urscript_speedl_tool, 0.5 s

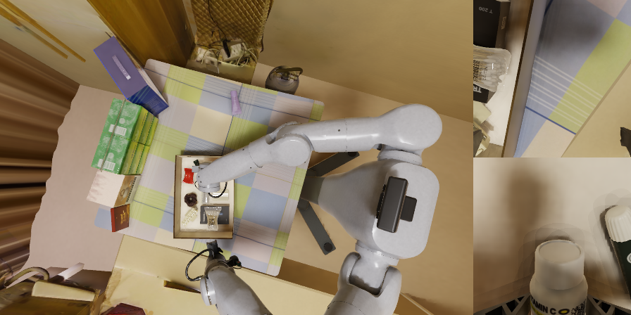R -125 1105 38, -13 97 20, -99 -13 1, 27. L -89 942 -296, -16 99 5, 23 9 -97, 76. Camera 1134, 0 100 7, 100 0 0

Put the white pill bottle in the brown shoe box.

speedl(in_tool([-0.003, 0.001, 0.002, 0.00, 0.00, 0.01]), a=5) # right
rq_move(255) # right
speedl(in_tool([0.000, 0.000, 0.000, 0.00, 0.00, 0.00]), a=5) # left
rq_move(18) # left
